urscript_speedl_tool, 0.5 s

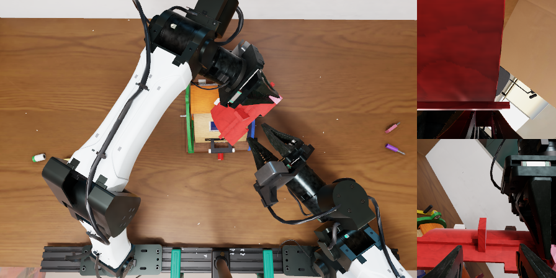R 99 514 181, -66 -7 75, 53 -75 39, 40. L 120 475 248, 83 53 -18, 56 -74 37, 12. Camera 786, 0 95 32, 100 0 0

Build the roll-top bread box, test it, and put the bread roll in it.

speedl(in_tool([-0.003, -0.006, 0.024, -0.03, 0.04, -0.01]), a=5) # right
rq_move(145) # right
speedl(in_tool([0.000, 0.000, 0.001, 0.01, -0.01, -0.01]), a=5) # left
rq_move(255) # left
